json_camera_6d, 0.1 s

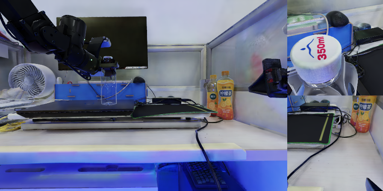R 263 -13 275, -6 19 98, 100 2 6, 88. L -132 -80 518, 35 18 92, 93 4 -36, 51. Camera 143, -1 -100 -4
{"right": {"position": [0.263, -0.013, 0.275], "rotation": [0.004, -0.981, 0.194, 0.998, 0.016, 0.062], "gripper": 0.088}, "left": {"position": [-0.132, -0.080, 0.518], "rotation": [0.105, -0.983, 0.148, 0.931, 0.044, -0.363], "gripper": 0.051}}

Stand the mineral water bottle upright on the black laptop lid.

{"right": {"position": [0.263, -0.013, 0.275], "rotation": [0.004, -0.981, 0.194, 0.998, 0.017, 0.062], "gripper": 0.088}, "left": {"position": [-0.132, -0.079, 0.518], "rotation": [0.105, -0.983, 0.148, 0.931, 0.044, -0.363], "gripper": 0.084}}
